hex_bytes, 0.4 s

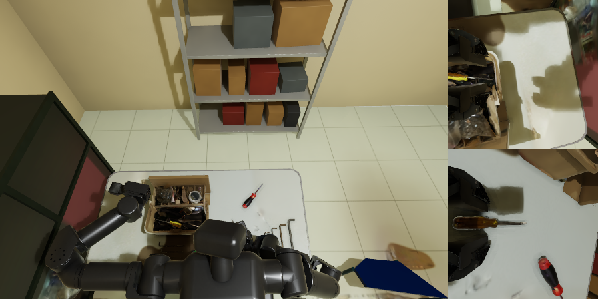R 48 1383 385, -19 81 55, 94 0 33, 45. L -437 1158 451, -21 98 2, 16 1 99, 32. Camera 1392, -2 82 57, 100 2 0

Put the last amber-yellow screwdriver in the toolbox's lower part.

85C8017A87F98118088338008008008008008009BA
